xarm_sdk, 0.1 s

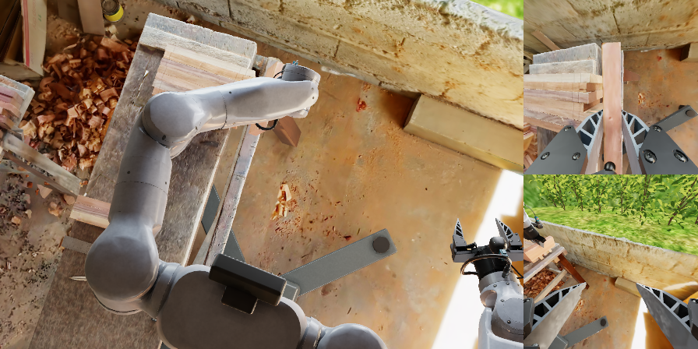R 357 -399 272, 76 30 -57, 38 -92 2, 78. L 495 132 102, 13 31 -94, 10 -95 -30, 20. Camera 55 -26 1646, 17 7 -98, 37 -93 0
right.set_servo_cartesian([357.0, -398.8, 272.3, 178.0, -55.1, 23.9])
right.set_gripper_position(850)
left.set_servo_cartesian([495.5, 131.8, 101.6, -162.2, -8.9, 2.9])
left.set_gripper_position(216)

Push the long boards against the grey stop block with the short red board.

left.set_servo_cartesian([493.5, 135.3, 66.1, -162.1, -8.6, 2.7])
left.set_gripper_position(0)
